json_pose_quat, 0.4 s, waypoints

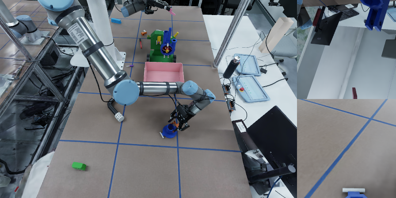R 551 -694 84, -62 -33 -71, -48 88 0, 69. L 500 -17 507, 79 -61 -12, 55 78 -31, 14. Camera 420 -1132 1012, -3 57 -82, 100 5 0
{"right": {"position": [0.551, -0.694, 0.084], "rotation": [0.371, 0.228, -0.895, 0.092], "gripper": 0.069}, "left": {"position": [0.500, -0.017, 0.507], "rotation": [0.588, 0.126, 0.736, -0.311], "gripper": 0.014}}

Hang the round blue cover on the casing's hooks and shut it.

{"right": {"position": [0.540, -0.699, 0.072], "rotation": [0.370, 0.229, -0.896, 0.093], "gripper": 0.068}, "left": {"gripper": 0.000}}
